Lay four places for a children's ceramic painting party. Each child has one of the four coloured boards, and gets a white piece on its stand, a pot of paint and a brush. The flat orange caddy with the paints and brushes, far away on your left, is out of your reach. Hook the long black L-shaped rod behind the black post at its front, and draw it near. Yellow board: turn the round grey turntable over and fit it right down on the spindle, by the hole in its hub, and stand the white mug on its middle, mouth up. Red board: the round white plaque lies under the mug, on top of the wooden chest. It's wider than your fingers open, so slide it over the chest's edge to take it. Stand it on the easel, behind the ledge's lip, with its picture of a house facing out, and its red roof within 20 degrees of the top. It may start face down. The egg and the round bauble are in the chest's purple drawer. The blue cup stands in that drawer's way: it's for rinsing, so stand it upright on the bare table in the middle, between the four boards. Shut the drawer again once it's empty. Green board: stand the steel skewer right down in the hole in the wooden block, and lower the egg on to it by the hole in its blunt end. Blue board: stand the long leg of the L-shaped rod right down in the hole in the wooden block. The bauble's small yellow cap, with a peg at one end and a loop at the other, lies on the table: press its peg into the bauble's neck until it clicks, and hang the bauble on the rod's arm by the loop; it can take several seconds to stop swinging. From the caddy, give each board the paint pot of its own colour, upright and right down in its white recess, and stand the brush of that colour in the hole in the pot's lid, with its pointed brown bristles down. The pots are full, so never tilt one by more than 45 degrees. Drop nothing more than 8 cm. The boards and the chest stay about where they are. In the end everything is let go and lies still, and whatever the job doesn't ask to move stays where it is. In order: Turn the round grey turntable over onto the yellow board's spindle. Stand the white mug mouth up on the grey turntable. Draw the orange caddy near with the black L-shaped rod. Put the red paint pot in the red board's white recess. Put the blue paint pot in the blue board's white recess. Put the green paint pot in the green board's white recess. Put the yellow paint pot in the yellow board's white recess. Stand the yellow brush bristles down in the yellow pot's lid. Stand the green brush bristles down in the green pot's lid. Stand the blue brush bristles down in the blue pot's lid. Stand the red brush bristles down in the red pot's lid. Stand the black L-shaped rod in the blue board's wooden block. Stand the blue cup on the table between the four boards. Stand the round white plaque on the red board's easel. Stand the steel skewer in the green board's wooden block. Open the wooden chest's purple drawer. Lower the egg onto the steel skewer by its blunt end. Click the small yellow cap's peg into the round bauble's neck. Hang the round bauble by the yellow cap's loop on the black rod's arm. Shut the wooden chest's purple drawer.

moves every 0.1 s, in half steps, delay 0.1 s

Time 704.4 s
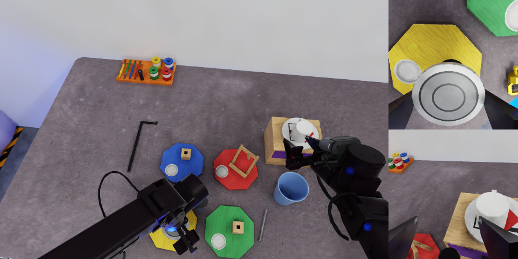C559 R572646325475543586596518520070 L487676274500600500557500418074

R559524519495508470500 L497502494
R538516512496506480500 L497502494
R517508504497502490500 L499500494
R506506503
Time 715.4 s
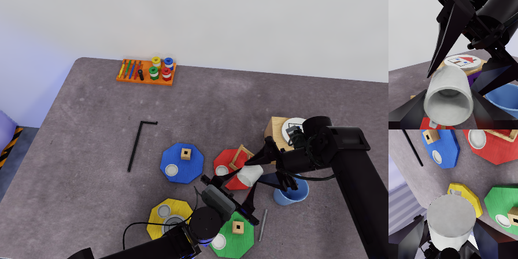C559 R537652303419559502551571452061 L537654301567505574574503433048

R509504509 L500482498501502492490
R507504507 L500482498501502492490
R505504506 L500486498501500494490
R502504504 L500490498
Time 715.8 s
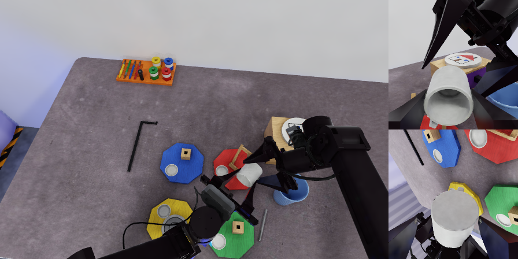C559 R537652303419559503551572452069 L536654302567504574574503433048

R524488501 L487500489493502509490
R544472499 L472508481487504524490
R564470479515498486500 L448520470473504543490
R570478462525492475500 L427536464462504559490
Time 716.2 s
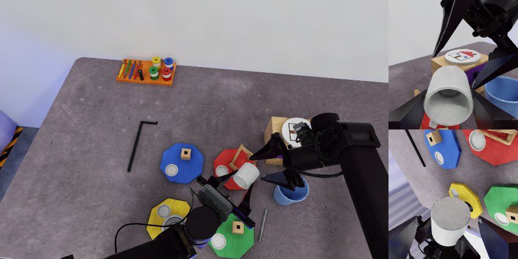C559 R543649304420560504551572453069 L533652299568513573573505431048

R573486447542488459500 L412546456452506570490
R574496439553484450500 L404554449446506575490
R576502441556484441500 L399552443440506573490
R578502445555486437500 L397550441438504572490
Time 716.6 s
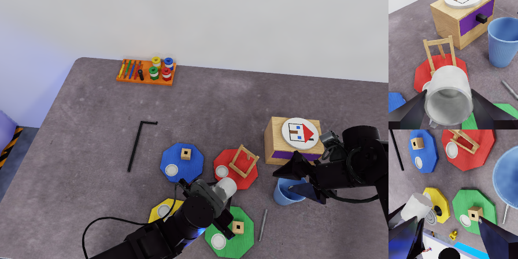C559 R555647294433573514568567470069 L520656292558552562567512427048

R582502444553490436500 L392546440435502570490
R584500444551492434500 L392544438433502568490
R583498448545494433500 L392542436433500564490
R579496451541496433500 L396536435434498560490
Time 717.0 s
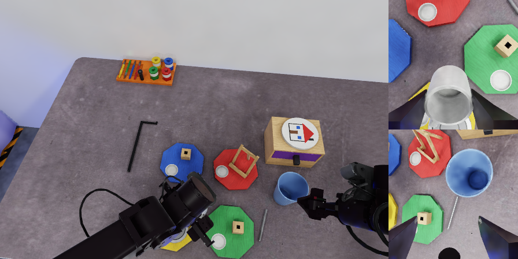C559 R569647282464586537591541494069 L502662283528590532561509421048

R566496462532498446500 L426542452452500542490
R551494472523500457500 L452552469471500525490
R532494484515500472500 L480542486487502512490
R523494491510500481500 L491532493494502505490
